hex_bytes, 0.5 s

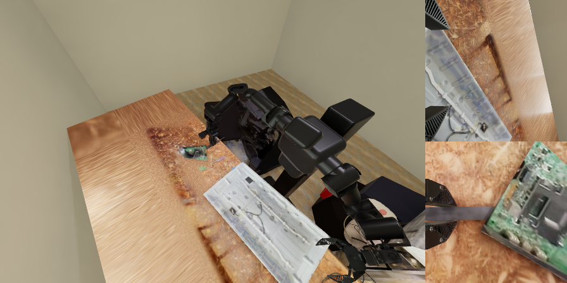R 3 1125 867, 0 100 -1, -60 0 80, 21. L 470 885 32, -80 60 -3, -5 -2 100, 103. Camera 1139, 0 78 62, 100 0 0

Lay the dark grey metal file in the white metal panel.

74C7F766F80D51A80EFFF800800800800800800000
